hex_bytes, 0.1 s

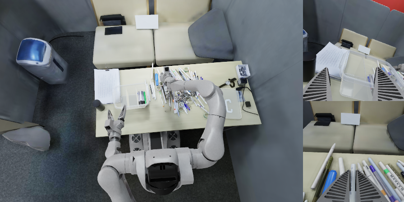R 101 1235 687, -9 74 66, 99 0 13, 14. L -255 1065 307, -8 37 93, 93 -31 21, 119. Camera 1272, -1 95 32, 100 1 0

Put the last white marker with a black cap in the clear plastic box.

87980A7787FB808805FFF800800800800800800024
